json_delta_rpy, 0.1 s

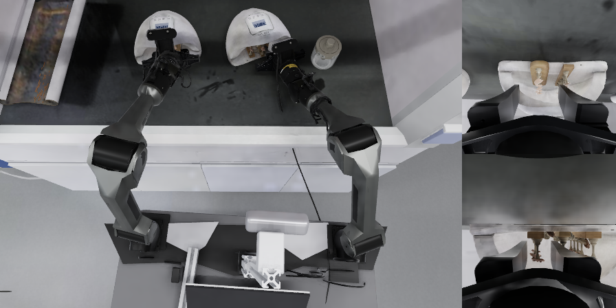R 596 -58 32, 87 35 -34, -38 93 0, 28. L 520 249 74, 71 11 -70, -16 99 0, 55. Camera -44 40 852, 31 2 -95, 5 -100 0

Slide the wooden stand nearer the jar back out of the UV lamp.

{"left": {"grip": 0.65}}
